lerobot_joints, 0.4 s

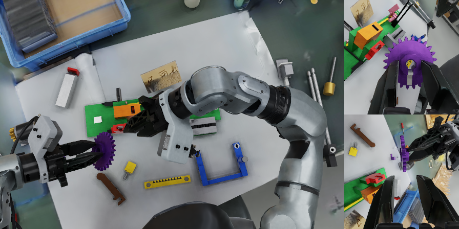R joints -87 -49 40 -7 19 -12 71, 244 47 256, -8 79 -61, 33 60 73, 27. L joints -61 90 -27 -3 -76 63 -70, 236 136 212, 2 -87 -49, -78 -32 54, 28. Camera 155 4 824, 17 -5 -98, -30 -95 0
{"right_j1.pos": -86.8, "right_j2.pos": -48.8, "right_j3.pos": 39.5, "right_j4.pos": -6.9, "right_j5.pos": 18.9, "right_j6.pos": -12.5, "right_j7.pos": 70.8, "right_grip.pos": 33, "left_j1.pos": -61.5, "left_j2.pos": 90.1, "left_j3.pos": -27.0, "left_j4.pos": -2.8, "left_j5.pos": -75.9, "left_j6.pos": 63.3, "left_j7.pos": -70.3, "left_grip.pos": 34}

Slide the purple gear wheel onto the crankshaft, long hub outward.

{"right_j1.pos": -88.8, "right_j2.pos": -46.2, "right_j3.pos": 40.9, "right_j4.pos": -5.0, "right_j5.pos": 17.4, "right_j6.pos": -14.5, "right_j7.pos": 72.1, "right_grip.pos": 32, "left_j1.pos": -61.4, "left_j2.pos": 90.2, "left_j3.pos": -27.0, "left_j4.pos": -2.8, "left_j5.pos": -76.1, "left_j6.pos": 63.3, "left_j7.pos": -70.4, "left_grip.pos": 0}
